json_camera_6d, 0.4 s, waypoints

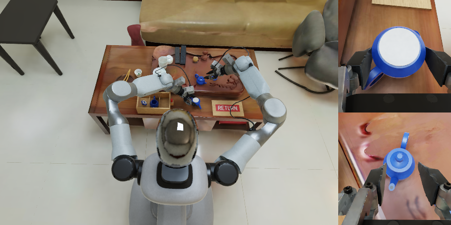R 258 -257 1309, -56 5 83, 53 -75 40, 40. L 188 -75 1315, 71 40 57, -3 84 -55, 62. Camera 1176, 1 -47 -88
{"right": {"position": [0.258, -0.257, 1.309], "rotation": [-0.641, -0.663, -0.387, 0.529, -0.747, 0.402], "gripper": 0.040}, "left": {"position": [0.188, -0.075, 1.315], "rotation": [0.699, -0.374, -0.610, -0.032, 0.836, -0.548], "gripper": 0.062}}

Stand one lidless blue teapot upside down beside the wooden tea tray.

{"right": {"position": [0.258, -0.255, 1.310], "rotation": [-0.644, -0.662, -0.384, 0.530, -0.747, 0.401], "gripper": 0.039}, "left": {"position": [0.188, -0.074, 1.325], "rotation": [0.701, -0.369, -0.610, -0.032, 0.839, -0.543], "gripper": 0.050}}
